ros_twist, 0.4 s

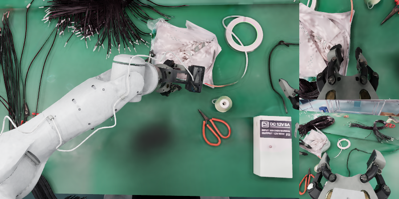R 460 -343 175, 94 25 -25, 26 -97 0, 120. L 471 -38 37, 17 -53 -83, -96 12 -27, 39. Camera 301 4 874, 13 5 -99, 1 -100 -5

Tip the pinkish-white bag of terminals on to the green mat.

right_twist: {linear: {x: 0.000, y: 0.000, z: 0.000}, angular: {x: 0.00, y: 0.00, z: 0.00}}
right_gripper: {position: 0.120}
left_twist: {linear: {x: -0.001, y: 0.000, z: 0.000}, angular: {x: 0.00, y: 0.00, z: 0.00}}
left_gripper: {position: 0.033}
